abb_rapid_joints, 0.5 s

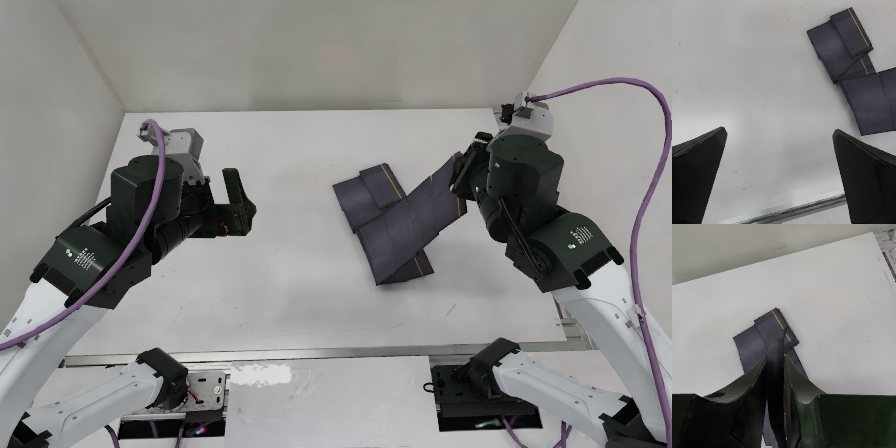R joints 30 54 68 -33 31 23, 296 -226 356, 95 -5 -29, -11 -97 -22, 11. L joints -35 54 68 -45 -13 -25, 249 168 309, 81 -27 -51, -16 -96 25, 86. Camera -107 2 856, 50 -3 -87, -3 -100 1
T_ROB_R: MoveAbsJ [30.0,54.1,68.1,-33.0,31.0,23.5], vmax, fine, tool0;
T_ROB_R: g_MoveTo 11.4;
T_ROB_L: MoveAbsJ [-34.8,53.8,68.2,-44.9,-12.5,-24.8], vmax, fine, tool0;
T_ROB_L: g_MoveTo 86.2;

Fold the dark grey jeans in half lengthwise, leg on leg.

T_ROB_R: MoveAbsJ [13.7,48.0,55.0,-22.5,15.0,19.7], vmax, fine, tool0;
T_ROB_R: g_MoveTo 0.0;
